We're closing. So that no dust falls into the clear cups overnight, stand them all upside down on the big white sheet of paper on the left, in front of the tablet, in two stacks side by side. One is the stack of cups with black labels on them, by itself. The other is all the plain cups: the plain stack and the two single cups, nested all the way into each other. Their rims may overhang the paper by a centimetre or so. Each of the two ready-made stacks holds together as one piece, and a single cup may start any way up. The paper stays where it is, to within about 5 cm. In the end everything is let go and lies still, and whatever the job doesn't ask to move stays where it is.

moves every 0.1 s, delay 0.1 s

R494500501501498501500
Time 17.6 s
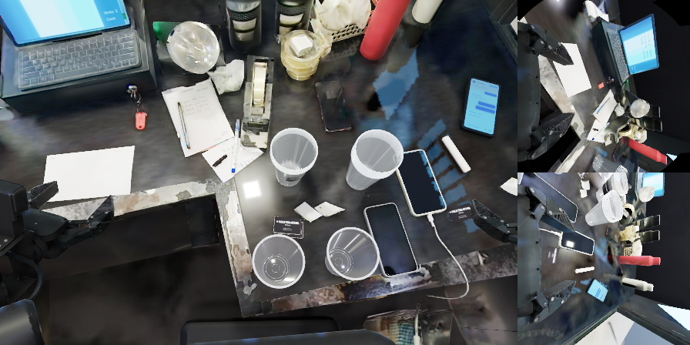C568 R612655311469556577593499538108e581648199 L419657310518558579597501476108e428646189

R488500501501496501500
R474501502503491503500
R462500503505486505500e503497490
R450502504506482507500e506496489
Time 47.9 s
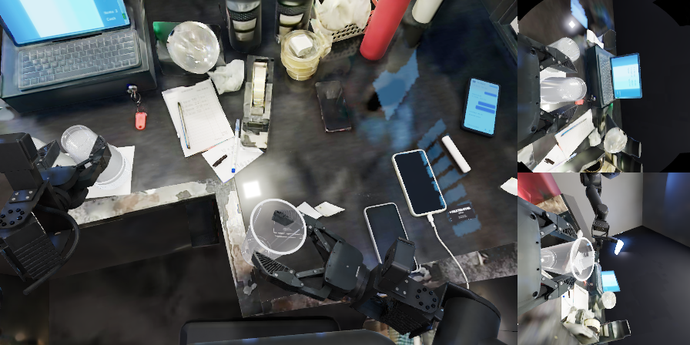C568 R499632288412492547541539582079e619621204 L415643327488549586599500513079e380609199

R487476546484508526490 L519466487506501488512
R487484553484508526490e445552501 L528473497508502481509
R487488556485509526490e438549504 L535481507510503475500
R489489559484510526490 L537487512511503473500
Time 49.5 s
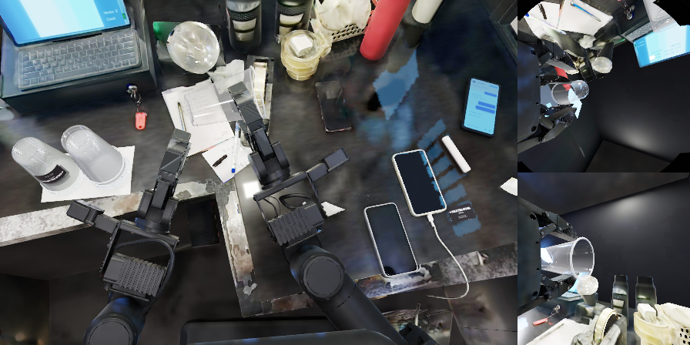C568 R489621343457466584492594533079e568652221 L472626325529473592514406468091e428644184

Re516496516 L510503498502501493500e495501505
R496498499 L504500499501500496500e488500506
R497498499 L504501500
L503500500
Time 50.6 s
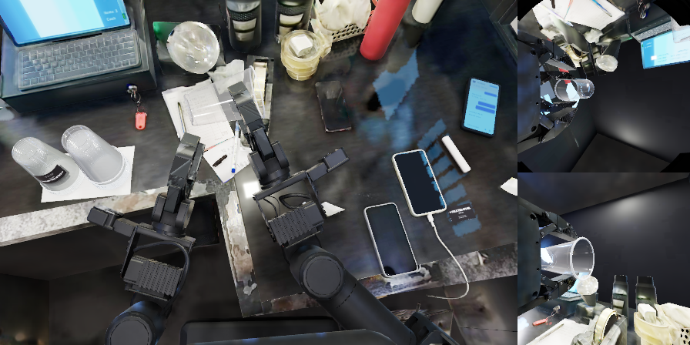C568 R489621343457466584492594533079e572651224 L475626326527470592508406467091e429646188

Re509497509 L509490527e496511532
Re510496511 L509488527
R498498499 L508489524
R499498499 L506493517500500500460
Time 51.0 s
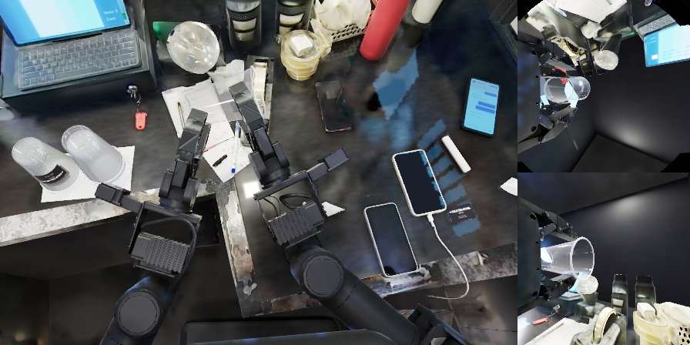C568 R489622343457467584492594533079e573650226 L478623336527471592508406468091e429649197

L504495511501500500460e493502516
L502498505501500500465e491500510
Re504498505 L502499501500501500484
R498500499e504498505 L500499500500501500485
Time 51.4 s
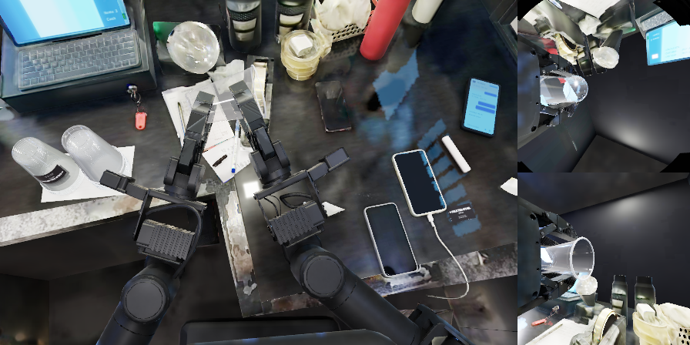C568 R489621343457467584492594533079e574650227 L479622339527471592508406467064e428650202

R498500499 L500499500500500500485
R499500498501499500530 L501498500500500500485
R499500498501499500530 L501499500
R500502496500500500525
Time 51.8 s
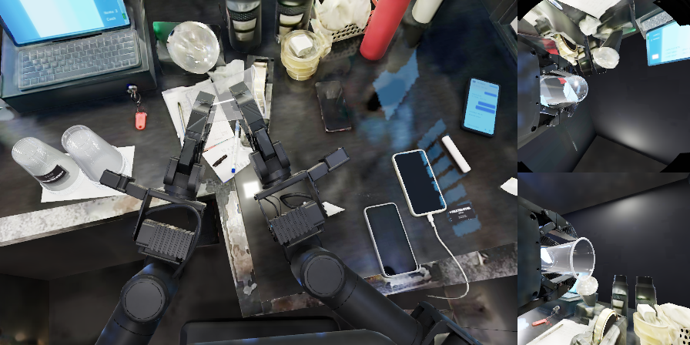C568 R489621343457466583492594534096e575650228 L479622339527471592508406468064e427650203

R503503495500500500512 Le491498504
R506505488e511498494 L495497499499500503490e484496503
R509507484e515498490 L492496498498500506490
R510509479 L479490496495499513490
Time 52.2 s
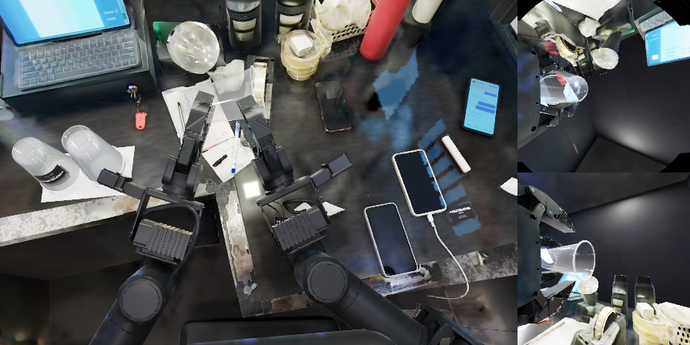C568 R491623339457466583492594534108e578649225 L478622339528474592512406469064e421647203

R512510477 L470489495492499520490
R511510480 L460481493492498526490
R509509484 L456481492490498529490
R506505489 L454478491490498530490
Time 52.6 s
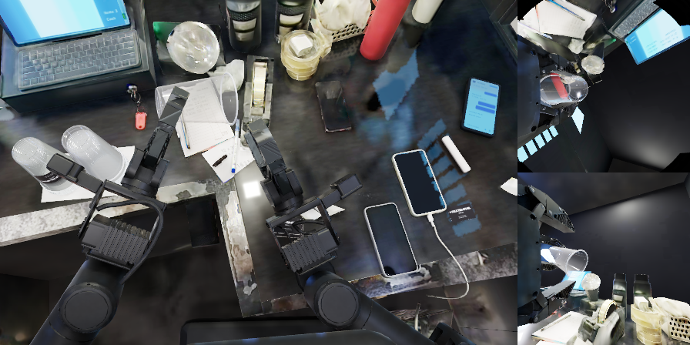C568 R495626331456466583491594534108e583649219 L462618337531499595545412484064e402636204

R503503493 L455478491490498530490e447447503
R502501497 L455479492489498530490e455445504
L453479493489498530490
L453482493490498531490
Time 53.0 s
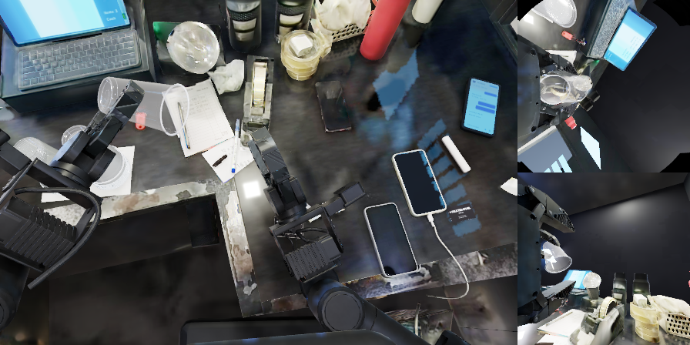C568 R496627330456466583492594534108e585648217 L443612334522528593579438500064e383615206

L453487493490498531490
L453496495490497529490
L454500496490497528490
L463504496491498523490
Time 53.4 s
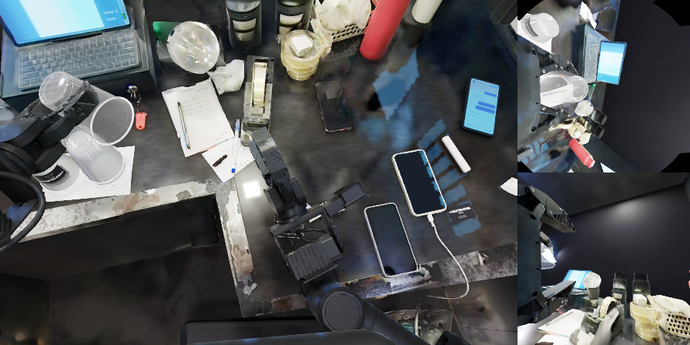C568 R496627329456466583492594534108e585648217 L424611332502548588597479509064e375599209

L470504498493498519490
L481505498495499512490
L489503499497500507490
L495501499499500503490
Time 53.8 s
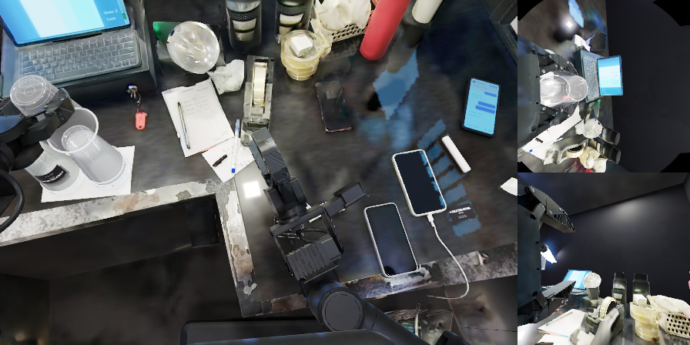C568 R496627329456466583492594534108e585648217 L415613331491553584599499512064e373593212

hold
hold
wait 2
L501506499
L501511499
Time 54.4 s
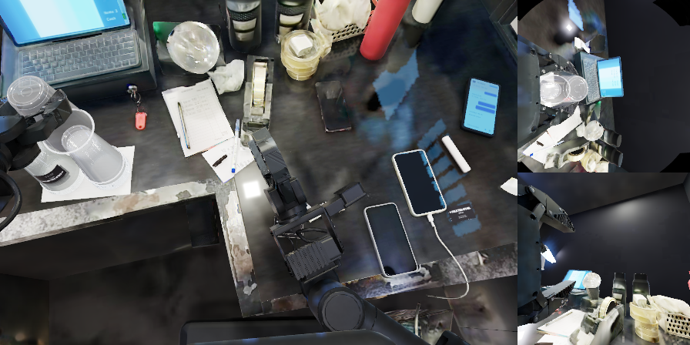C568 R496627329456466583492594534108e585648217 L414613331490552585599500512064e373594211

L502521498
L502526498
L503534498
L502538499
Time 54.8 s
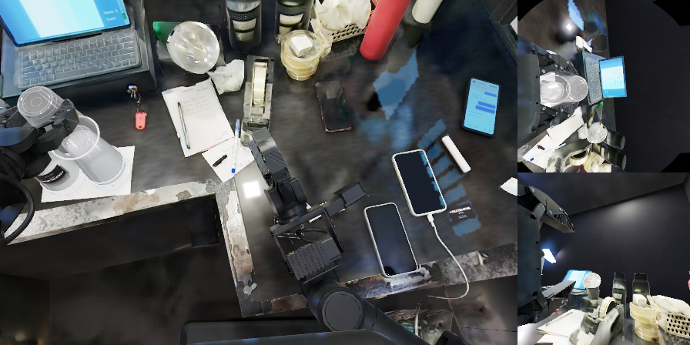C568 R496627329456466583492594534108e585648217 L414622331490552585599500512064e374597209

L502541498
L502541497
L502537497
L502532498
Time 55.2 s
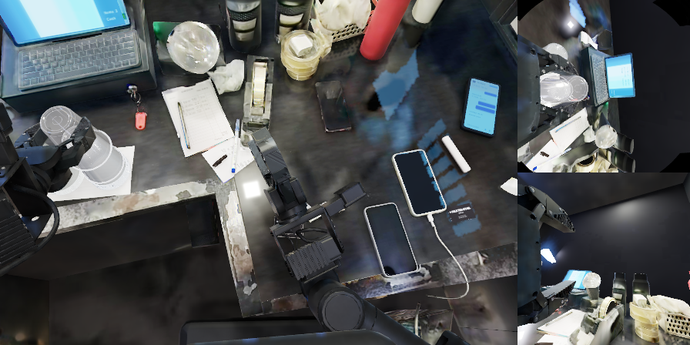C568 R496627329456466583492594534108e585648217 L415637331490552585599500512064e375600206

L501522499
L500516499
L500508499500500500517
L500504499500500500517
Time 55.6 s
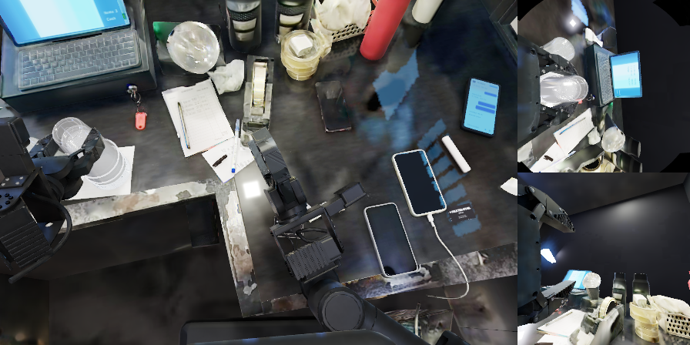C568 R496627329456466583492594534108e585648217 L415643331490552585599500512066e376601206

L501502500500500500514
L501501500500500500505
L501497498
L501493496
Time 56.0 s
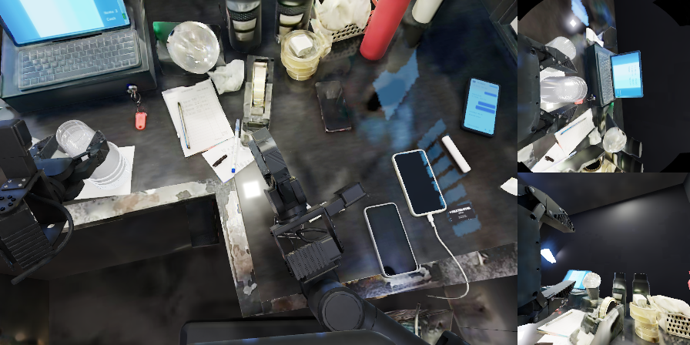C568 R496627329456466583492594534108e585648217 L415643330490552585599500512079e376602204

L501485489
L501478484
L497469482501500500528
L494464480501500500528
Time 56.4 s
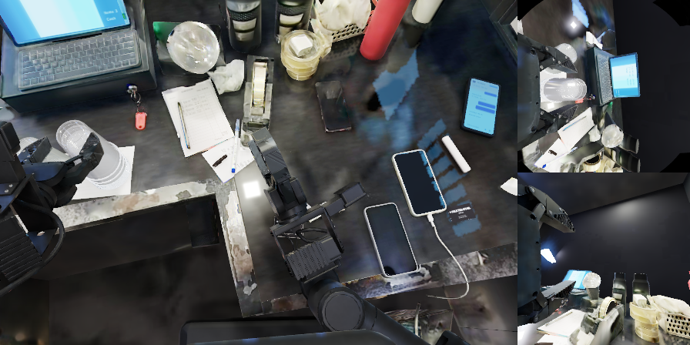C568 R496627329456466583492594534108e585648217 L415635324491553584599500511085e378604200

L490465483501499500522
L487469487501499501509
L489478492
L492485495
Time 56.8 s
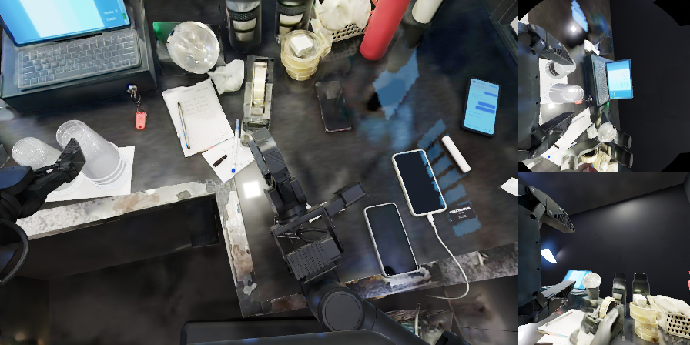C568 R496627329456466583492594534108e585648217 L411624318490552585599501512108e379605195

L497494497
L499498499
hold
hold
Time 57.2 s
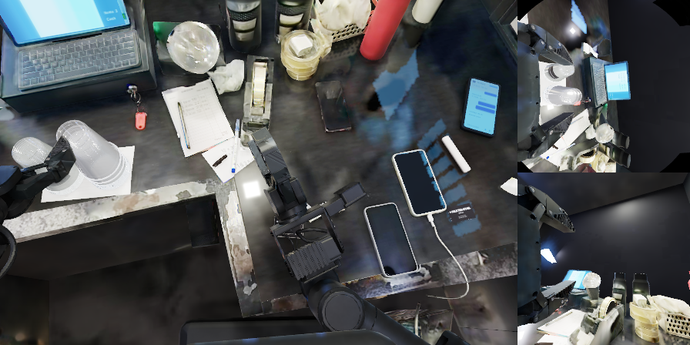C568 R496627329457466583492594534108e585648217 L410622318489552585599501512108e380605194

hold
hold
hold
hold
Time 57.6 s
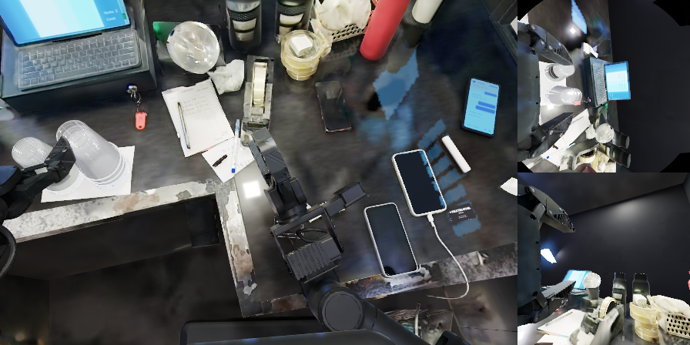C568 R496627329457466583492594534108e585648217 L410622318489552585599501512108e380605194

hold
hold
hold
hold
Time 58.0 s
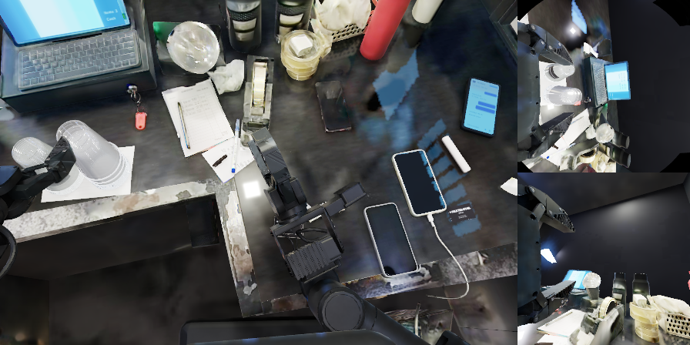C568 R496627329457466583492594534108e585648217 L410622318489552585599501512108e380605194

hold
hold
hold
hold
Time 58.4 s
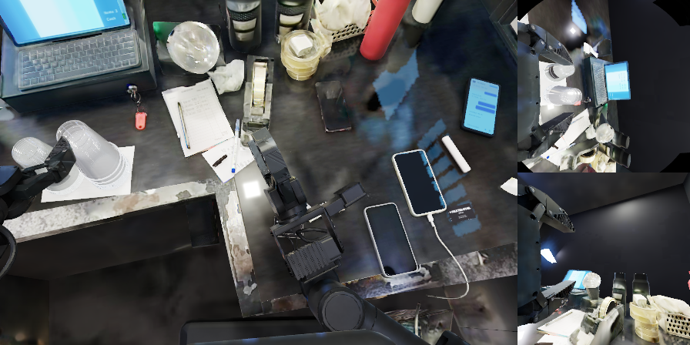C568 R496627329457466583492594534108e585648217 L410622318489552585599501512108e380605194

done
